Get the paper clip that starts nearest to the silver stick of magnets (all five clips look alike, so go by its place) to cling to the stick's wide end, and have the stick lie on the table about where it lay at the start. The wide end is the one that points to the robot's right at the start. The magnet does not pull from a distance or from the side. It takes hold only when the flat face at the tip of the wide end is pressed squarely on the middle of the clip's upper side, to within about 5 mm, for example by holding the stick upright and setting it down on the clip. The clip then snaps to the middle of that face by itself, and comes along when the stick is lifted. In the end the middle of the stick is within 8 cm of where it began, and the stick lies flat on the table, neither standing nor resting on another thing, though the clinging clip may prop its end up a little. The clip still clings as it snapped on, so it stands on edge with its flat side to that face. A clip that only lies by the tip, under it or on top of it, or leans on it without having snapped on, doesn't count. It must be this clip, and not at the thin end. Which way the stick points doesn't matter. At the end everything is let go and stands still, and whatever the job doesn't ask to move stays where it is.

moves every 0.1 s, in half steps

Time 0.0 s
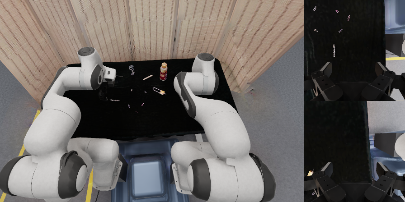C559 R557713376502600495494495400085e550625262 L434707387502600503495503400085e425626266

L498512508500500496495
L493522516498500494495
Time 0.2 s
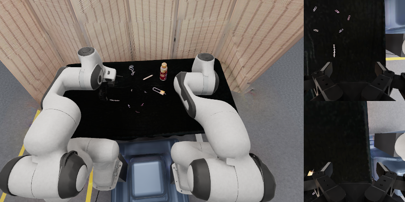C559 R557713376502600495494495400085e550625262 L433707388502600504495504400082e425626267

L488546531499502486491
L483570545497502480495
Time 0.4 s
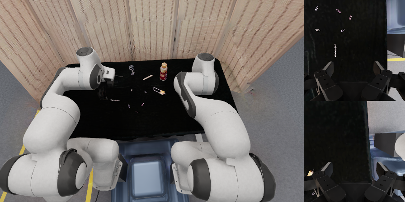C559 R557713376502600495494495400085e550625262 L432708390505600504495505400076e425625269

L485578547495502476500
L487588549494504474495
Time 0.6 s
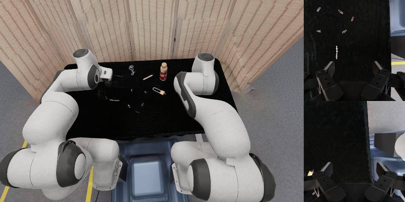C559 R557713376502600495494495400085e550625262 L430713393510599504496504400074e424623274

L489590553494504474495
L491590554494504474500
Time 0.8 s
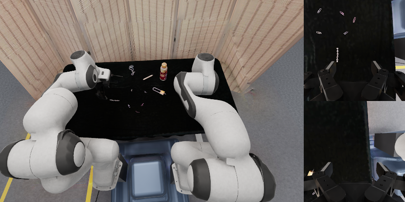C559 R557713376502600495494495400085e550625262 L429719396517599503495504400070e423621280

L491590556494504472495
L488590559494504472495
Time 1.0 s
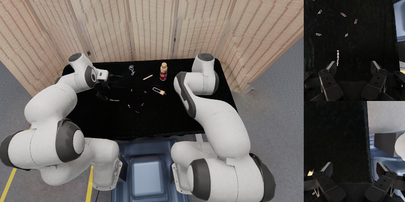C559 R557713376502600495494495400085e550625262 L428725399524597502495503400066e422619287

L488586561496504474500
L486590561496504474495
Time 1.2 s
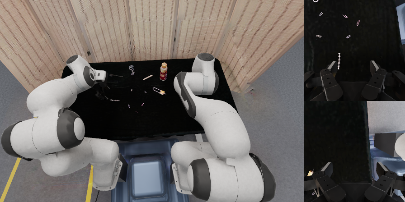C559 R557713376502600495494495400085e550625262 L427731402531595501495503400064e421618296

L486592563496504472495
L484592561496504474500
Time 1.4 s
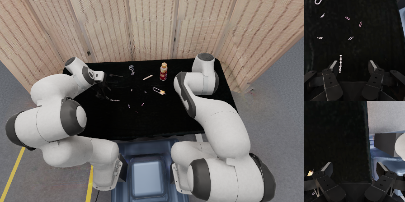C559 R557713376502600495494495400085e550625262 L426737405538592500495502400059e421617304

L482596561496506474495
L482600561496506474495
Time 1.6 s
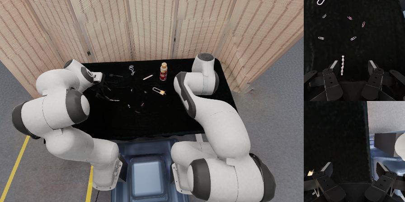C559 R557713376502600495494495400085e550625262 L425743409544590500495502400056e421618314

L485598557494506472500
L487600553494506470495
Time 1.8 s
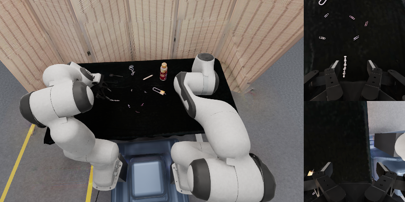C559 R557713376502600495494495400085e550625262 L424749412550586499494502400053e422620325

L487596549494506470495
L485588545494506472500
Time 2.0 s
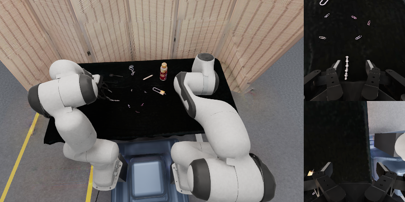C559 R557713376502600495494495400085e550625262 L423755414556583497494501400049e423623334

L486570537495506478500
L490558531497504480495
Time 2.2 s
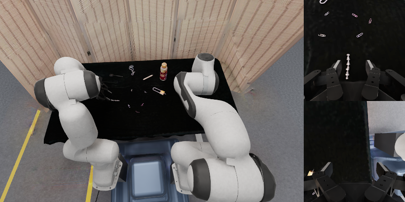C559 R557713376502600495494495400085e550625262 L422760416560580495493500400048e423627342

L494548528499504482495
L499540524499502482500
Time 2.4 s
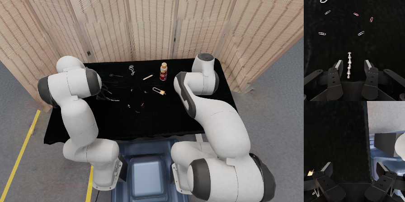C559 R557713376502600495494495400085e550625262 L421763418562578495492500400043e422630346

L501536522499502484500
L503532518499502484500
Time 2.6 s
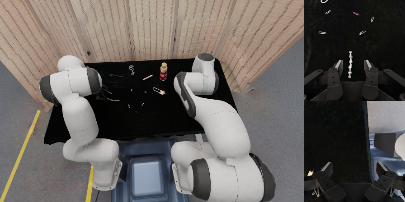C559 R557713376502600495494495400085e550625262 L421765419564576494492499400043e422632349

L503528516501502486500
L503526516501502486495
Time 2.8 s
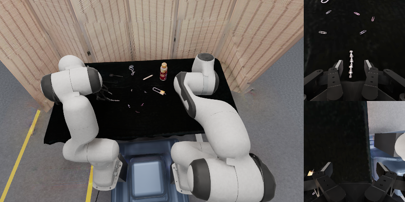C559 R557713376502600495494495400085e550625262 L420767419566575494492499400043e421633352

L503526514501502486495
L503526514501502488500
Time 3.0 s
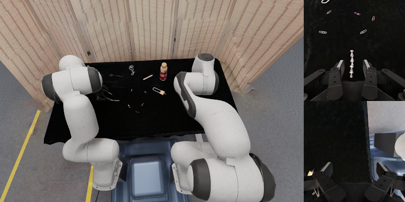C559 R557713376502600495494495400085e550625262 L420768420567574494491499400038e421635353

L503520512501500490500
L503516510500500492500
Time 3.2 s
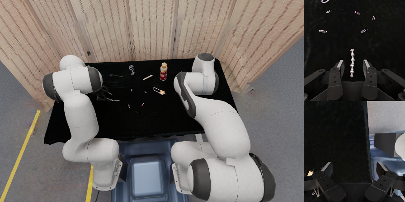C559 R557713376502600495494495400085e550625262 L420769420568573494491499400038e421636355

L506510508500500492500
L506506508500500492500
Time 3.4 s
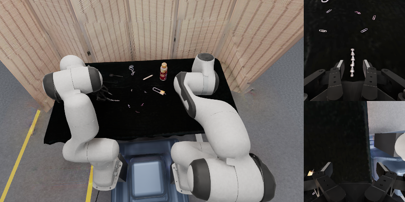C559 R557713376502600495494495400085e550625262 L420770420568573493491499400038e421636355

L506506506500500492500
L506506506500500492500
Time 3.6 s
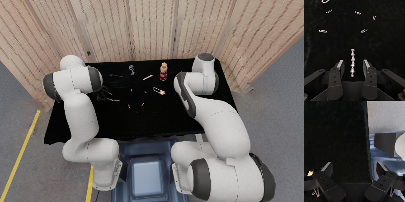C559 R557713376502600495494495400085e550625262 L420769420568573493491499400038e420636355

L506508506500500494500
L506508506500500494500
L506508506500500494500
L506508504500500494500
L504508504500500494500
L504508504500500494500
L504508504500500494500
L514518505500500494500
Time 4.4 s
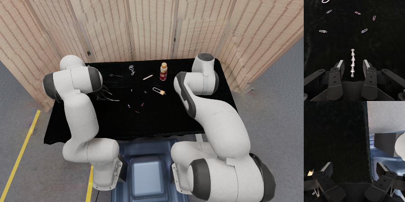C559 R557713376502600495494495400085e550625262 L420769420569573493491499400038e420636355

L522528505500500494500
L526538506
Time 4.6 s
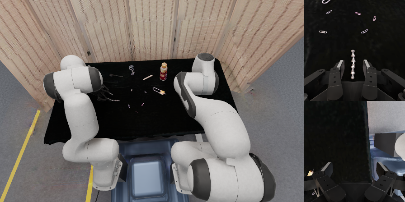C559 R557713376502600495494495400085e550625262 L422771420569572493491499400038e420637356

L528542506
L520542507
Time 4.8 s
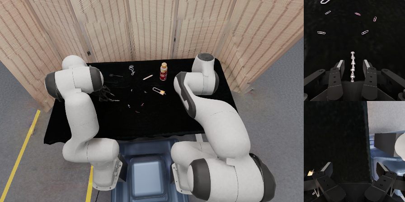C559 R557713376502600495494495400085e550625262 L424773420570571492491498400038e421638357

L514540507
L508534508
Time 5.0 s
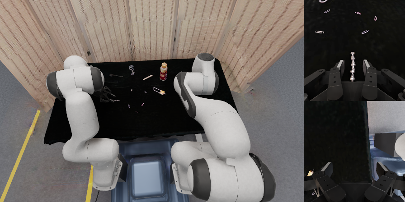C559 R557713376502600495494495400085e550625262 L425775420571570492491498400038e421639359

L504530508
L500524508
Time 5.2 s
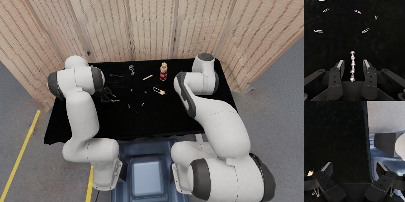C559 R557713376502600495494495400085e550625262 L426777420571570492491498400038e421640360

L500522508
L498518508
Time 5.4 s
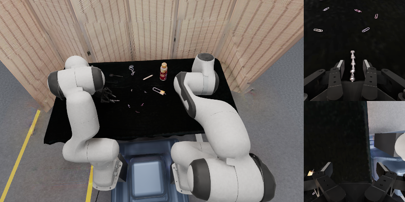C559 R557713376502600495494495400085e550625262 L426777420570570492491498400038e421640360

L500516508
L500514508504500500462
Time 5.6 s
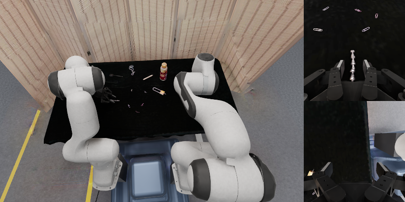C559 R557713376502600495494495400085e550625262 L426778420570571492491498400036e421641360

L500514508504500500462
L498512508504500500465
